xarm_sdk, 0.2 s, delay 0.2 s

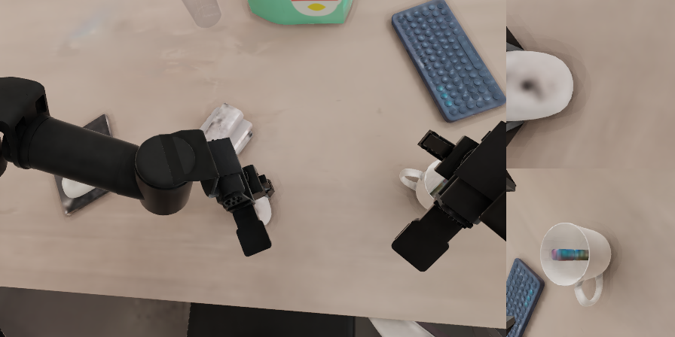R 317 -392 170, 31 -25 -92, 62 79 0, 107. L 288 -32 9, 0 1 -100, -44 90 1, 60. Camera 156 -196 717, 26 22 -94, 9 -98 -20
right.set_servo_cartesian([316.9, -392.2, 170.4, -179.8, 23.6, 142.1])
right.set_gripper_position(850)
left.set_servo_cartesian([288.0, -32.4, 9.1, 179.6, 0.3, -154.1])
left.set_gripper_position(478)

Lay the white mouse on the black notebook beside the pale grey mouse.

right.set_servo_cartesian([316.8, -392.2, 170.3, -179.8, 23.5, 142.0])
left.set_servo_cartesian([288.3, -32.6, 23.0, 179.8, 0.5, -154.1])
left.set_gripper_position(152)
